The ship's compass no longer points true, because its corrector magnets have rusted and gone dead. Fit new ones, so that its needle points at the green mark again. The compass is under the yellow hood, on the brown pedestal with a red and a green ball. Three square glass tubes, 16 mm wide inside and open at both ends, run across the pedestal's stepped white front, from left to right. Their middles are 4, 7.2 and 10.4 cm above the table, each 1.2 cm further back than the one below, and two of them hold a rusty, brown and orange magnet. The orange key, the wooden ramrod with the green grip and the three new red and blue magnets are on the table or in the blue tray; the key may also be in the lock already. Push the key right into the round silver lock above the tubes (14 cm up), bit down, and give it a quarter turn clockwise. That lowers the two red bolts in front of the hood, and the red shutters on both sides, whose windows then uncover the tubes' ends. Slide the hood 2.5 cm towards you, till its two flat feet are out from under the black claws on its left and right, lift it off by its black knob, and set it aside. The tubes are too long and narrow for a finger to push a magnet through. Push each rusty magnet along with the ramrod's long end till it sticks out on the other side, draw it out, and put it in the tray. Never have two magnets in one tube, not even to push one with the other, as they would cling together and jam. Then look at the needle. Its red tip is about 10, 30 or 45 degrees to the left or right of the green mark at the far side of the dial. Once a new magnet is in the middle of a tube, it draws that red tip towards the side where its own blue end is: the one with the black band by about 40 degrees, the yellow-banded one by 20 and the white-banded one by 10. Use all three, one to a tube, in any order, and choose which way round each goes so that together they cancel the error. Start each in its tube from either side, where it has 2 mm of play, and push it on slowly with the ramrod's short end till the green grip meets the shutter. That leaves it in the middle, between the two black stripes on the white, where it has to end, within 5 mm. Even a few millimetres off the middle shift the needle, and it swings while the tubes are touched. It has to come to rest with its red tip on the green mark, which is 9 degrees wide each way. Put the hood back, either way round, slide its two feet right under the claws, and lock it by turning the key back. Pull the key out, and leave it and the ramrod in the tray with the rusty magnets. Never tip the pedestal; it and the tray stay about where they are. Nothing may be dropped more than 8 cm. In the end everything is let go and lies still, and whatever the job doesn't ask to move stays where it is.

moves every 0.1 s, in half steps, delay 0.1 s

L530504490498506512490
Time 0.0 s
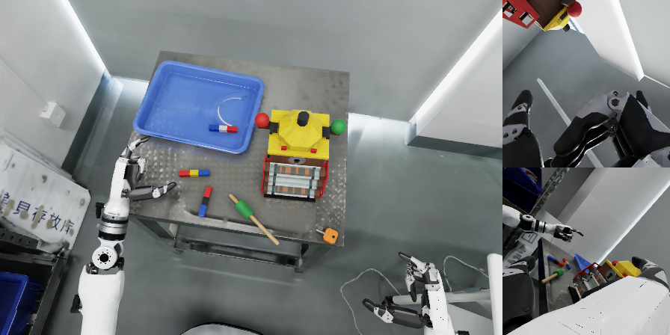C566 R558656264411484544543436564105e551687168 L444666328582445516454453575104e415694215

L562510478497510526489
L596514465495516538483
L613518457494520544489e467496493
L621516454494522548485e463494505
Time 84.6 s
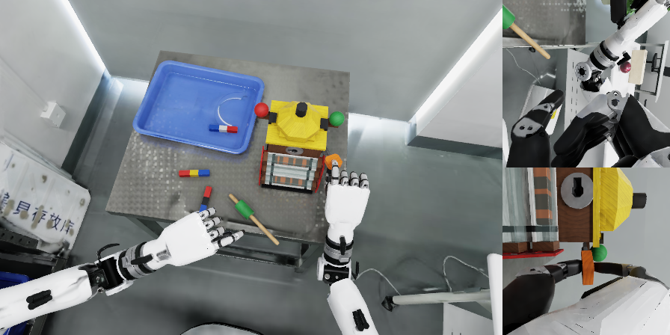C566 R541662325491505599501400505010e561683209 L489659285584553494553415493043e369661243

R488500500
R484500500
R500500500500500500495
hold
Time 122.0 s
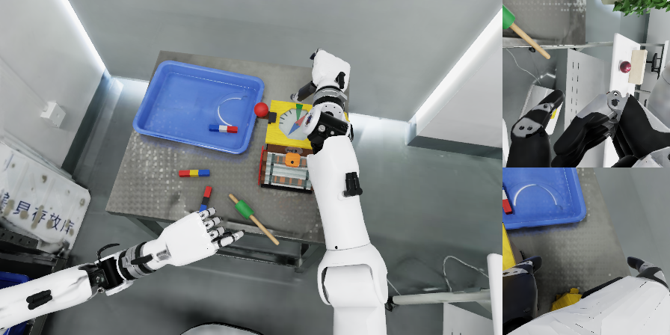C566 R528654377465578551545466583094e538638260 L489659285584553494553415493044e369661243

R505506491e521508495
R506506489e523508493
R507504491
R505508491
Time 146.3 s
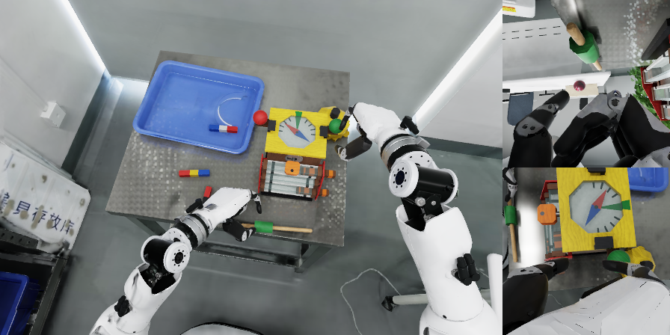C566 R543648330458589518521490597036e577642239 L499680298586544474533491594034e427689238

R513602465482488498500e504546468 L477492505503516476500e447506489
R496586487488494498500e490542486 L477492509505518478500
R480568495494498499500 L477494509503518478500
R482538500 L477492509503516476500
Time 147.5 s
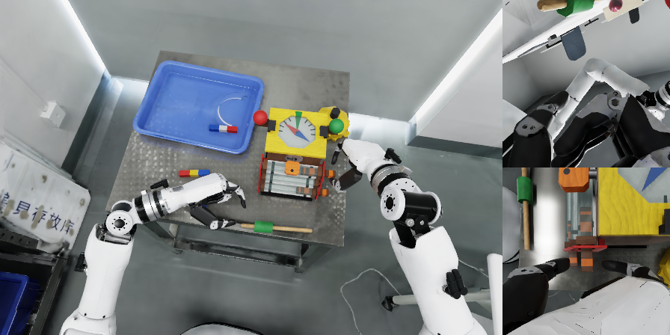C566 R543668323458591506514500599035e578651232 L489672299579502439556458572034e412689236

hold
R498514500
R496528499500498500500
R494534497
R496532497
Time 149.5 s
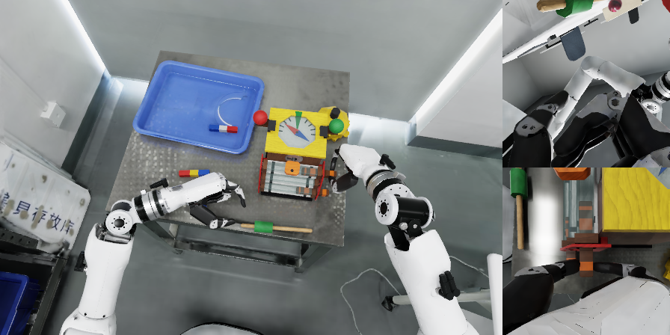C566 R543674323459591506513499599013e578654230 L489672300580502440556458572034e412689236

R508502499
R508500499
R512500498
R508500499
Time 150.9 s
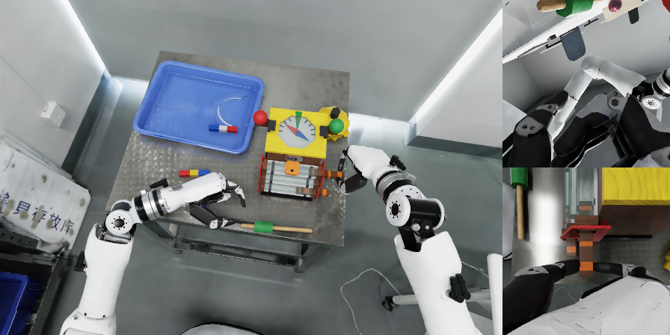C566 R548674323458591506513499599013e580653228 L489671300580501440555458573034e412689236

R562500490 L477496517457486476495
R556502491 L473494519450484469495
R535500493501498504492 L471496520446484466495
R519500493505498509492 L471496520446484466500e505510466
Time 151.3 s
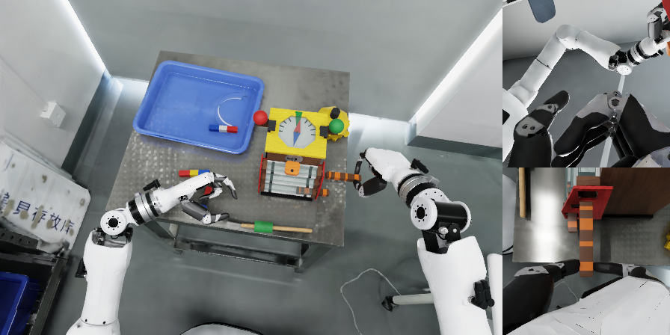C566 R558674321457590506512499599013e583653224 L484669304582464455539477589034e415691231

R510502483510494517492 L471494520446484466500e501508466
R510504473511490526492 L471496518447484471500
R485512447511490536492 L476494515455486474500
R457516428512492544492 L482494512463488477500
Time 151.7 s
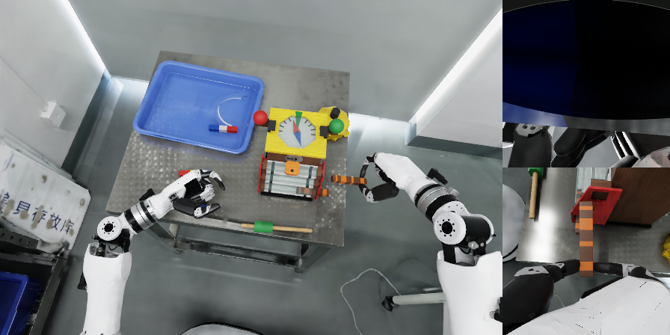C566 R558671316440579511507491599013e585658215 L478667309574435482527504596032e417693225

R425526413506494543492 L508492503478494485500e504504482
R409532413500498542492 L529490494489498492500e498502488
R390524431499500540492 L526496489
R380522445497502540492 L509500493
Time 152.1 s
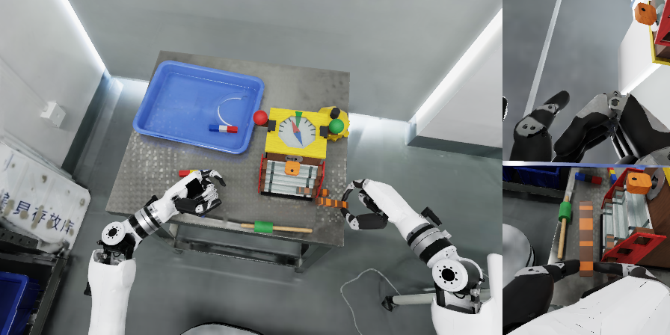C566 R544673303422561513508488599013e582667202 L480666309569429492524513596032e419693222

R371512466497504538492
R369508480495506534492 Le474498498
R368502490493508533492 Le470498500
R369496496493508535492 L500504498
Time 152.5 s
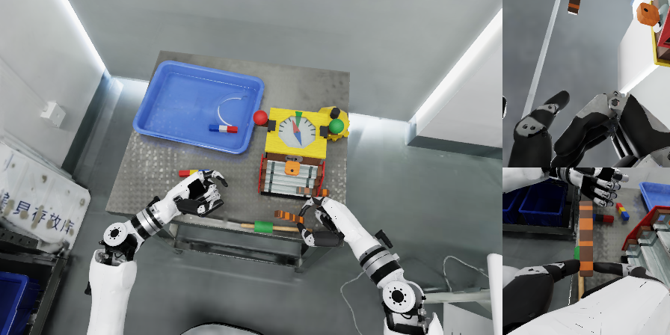C566 R520676297410541515514494599013e570680196 L481666309569428492525513596032e418693222

R382496520489512537492
R395494542485514538492
R423490546488512531492 Le475498503
R444488539491510523492 Le473496502
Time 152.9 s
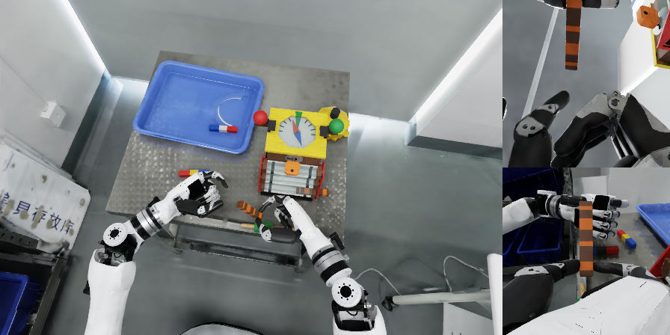C566 R497677302404519520522509597013e552689200 L481665309569428492525513596032e416693222

R475490523496506512492 L500504498
R487490508
R499494504
R499496504
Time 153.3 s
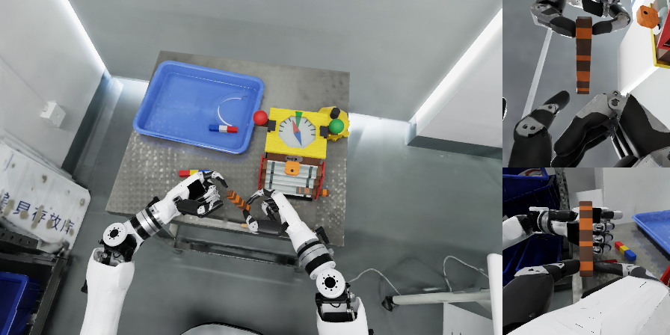C566 R494676304404514522524513596013e546690203 L481666309569429492525513596032e413693223

R499496504
R499494504
R502496502
hold
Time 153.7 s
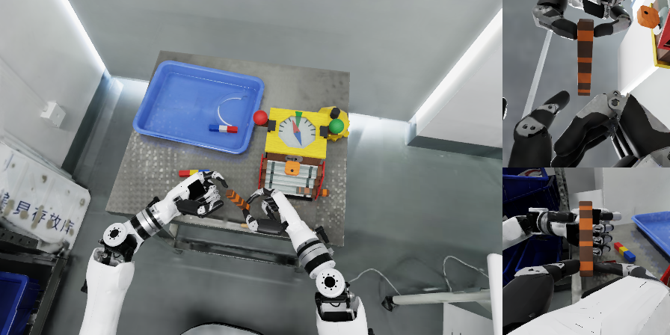C566 R494675304404514522524512596013e546690203 L481666309569428492525513596032e413693223

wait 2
L510492497500498500500
L519484494502498498500
L525484491
L527490494
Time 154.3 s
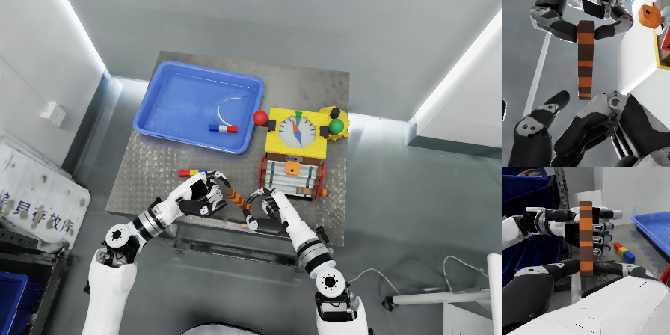C566 R494675304404514522524512596013e546690203 L484664308569428492524512596032e414693222

L517492496e495498503
L506494497e489498505
L500496500500500502471
L502496500500500500471
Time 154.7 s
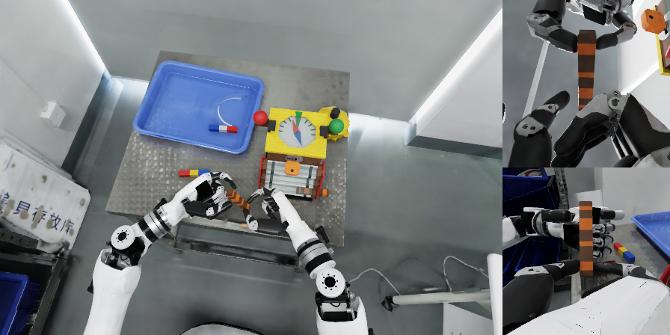C566 R494675304404514522524512596013e546690203 L486664307569428492524513596023e414693222

L500498500502500500492
L500498500502500500492
L500498500500500500492
hold
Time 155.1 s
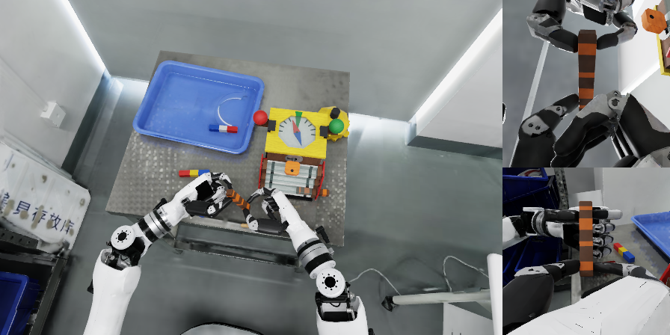C566 R494675304404514523524512596013e546690203 L486663307569428492524513596013e414693222

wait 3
R498500500500500500519
R498500500500500500519
R500500500498500500514
R500500500498500500505
hold
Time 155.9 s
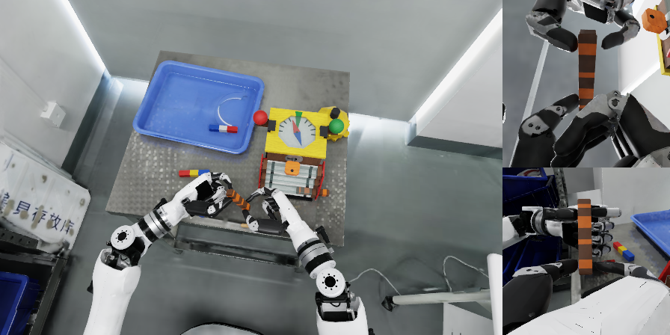C566 R494675305404514523525513596020e546690203 L486663307569428492524512596013e414693222

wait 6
R523492495
R546482490
R555482483 L489492519506502515492
R544486474 L479484537510504530492
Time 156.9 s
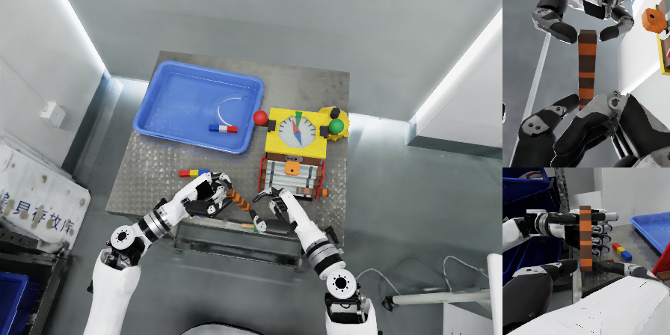C566 R499672303404514522524512596021e549690202 L486663308570429492524513596013e413692225

R521496448 L466472558520504545492
R500504427 L460468569525506556492
R492510428 L458478575524506560492e415412622
R496510443 L455486577524506560492
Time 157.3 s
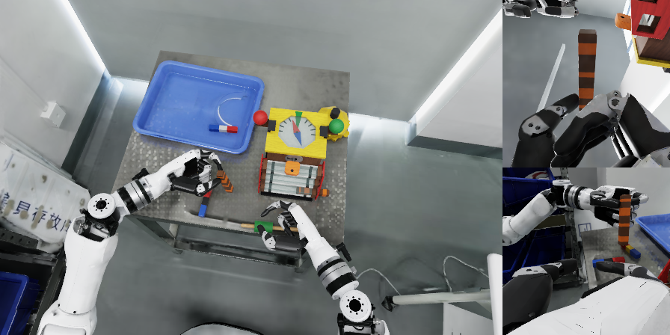C566 R502670291404514522524512596021e551690194 L478659321590462481524508597013e399681245

R500508470 L456504575524506562492
R501506490 L455510577524506560492
R504504501 L458514575524508560492
R504502501 L458516575524506560492
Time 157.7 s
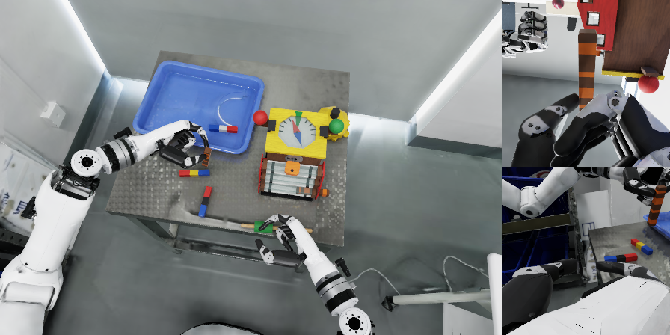C566 R501671287403514522524513596021e551690188 L471662333596501474526504596013e390664260

R504502501 L458516575524506560492
R504502501 L456518575522506560492
L458520575522506560492
L458520575522506560492
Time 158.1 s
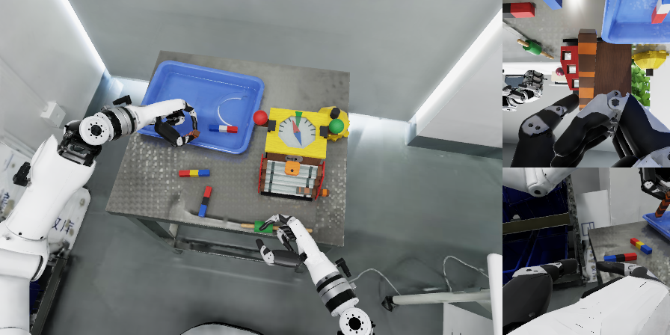C566 R502671288404514522524513596021e551690188 L461668350583550474530501595013e392647273

L462528574522508558492
L462534572522508558492
L462550570520506559492
L462560572522506560492
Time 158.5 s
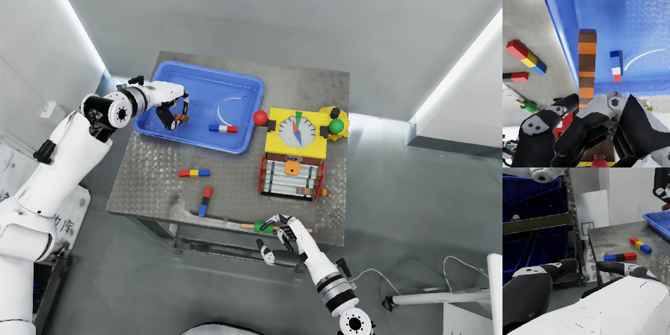C566 R502671288404514522524513596021e551690188 L452676365553583481535500594013e400638279

L467566562519508553492
L470566555516506547492
L479566534510504530492
L492566515504502517492
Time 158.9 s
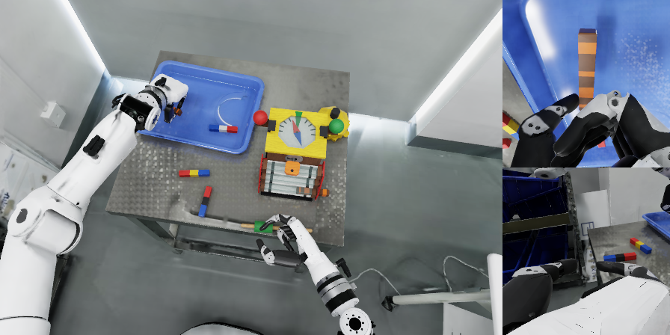C566 R502671288404514522524513596021e551690188 L446688376524597490539499592013e411637282

L493558505501500508492
L498546498
L496524497500500502518
L496512497500500502518
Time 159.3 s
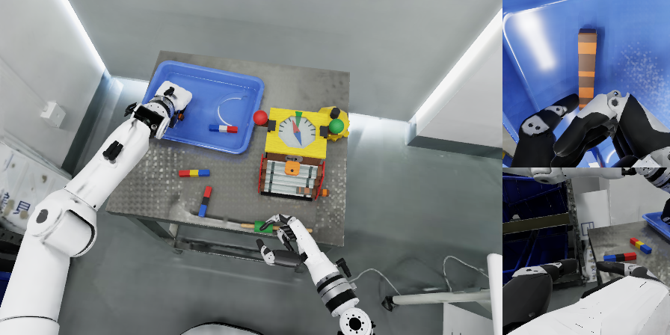C566 R502671288404514522524513596021e551690188 L446696377521597491539500592013e415640282

L496506499500500500513
L496506499
L498506498
L496504497
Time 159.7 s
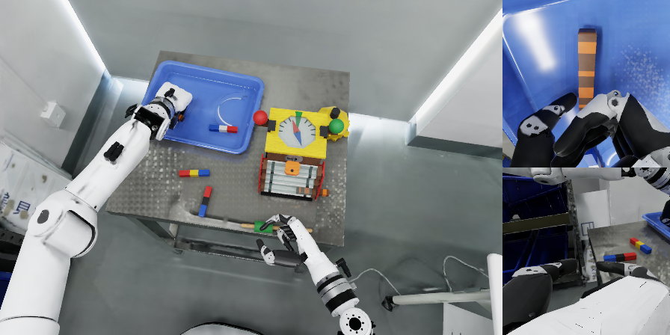C566 R502671288404514522524513596021e551690188 L446697377521597491539500592019e415640282

hold
hold
hold
hold
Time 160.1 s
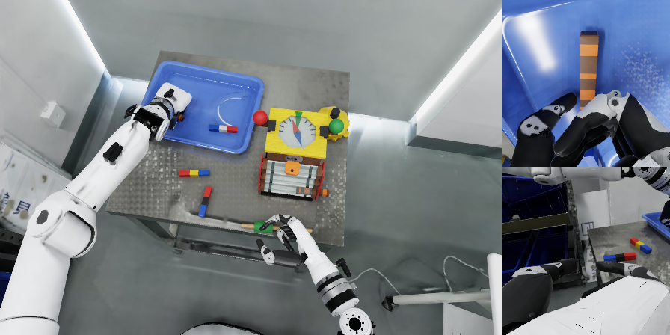C566 R502671288404514522524513596021e552690188 L445697377521597491539500592019e414640282

hold
R531502506501498492500 L500468500
R565504511500498486500 L500436500
R600506520498496473505 L501398506
R616506524496494467505 L501382506
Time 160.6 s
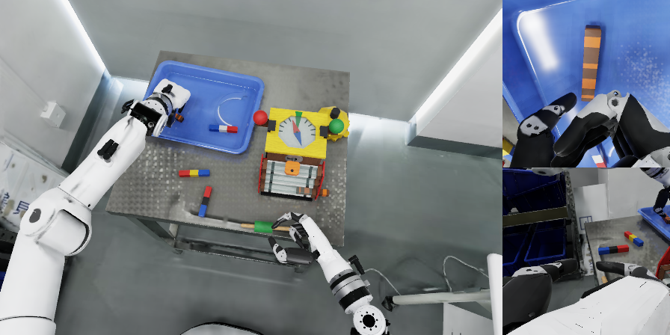C566 R510672289405521521524512596021e558687190 L445690376520597490539502592019e413637282

R628506540498492455506 L503398508
R625510549497490445505 L503424506
R619506563498492437505 L502462502
R612500570499492435500 L502482502
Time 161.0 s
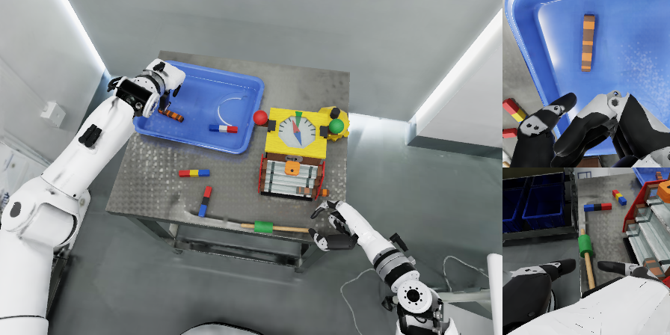C566 R536677297418555513520507598025e577672200 L445673377521597491538500592019e411630283

R587492576501490436500 L502494500
R566488582503490436500 L502496500
R516484579503492448500 L502496500
R478484576502494456500 L502496502
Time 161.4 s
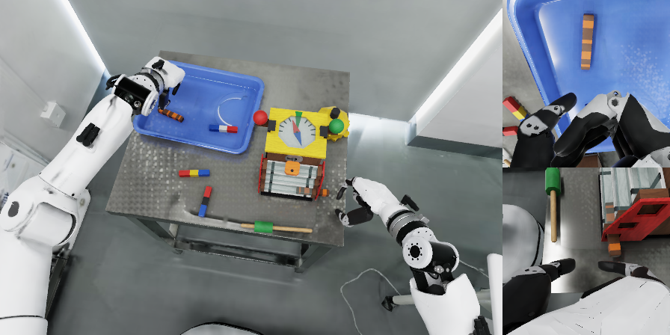C566 R548681309445583506515503599025e585660213 L445673377521597491538500592019e411629284

R457498549503494476500 L502496502
R460508529505496495500
R481518509
R490512501
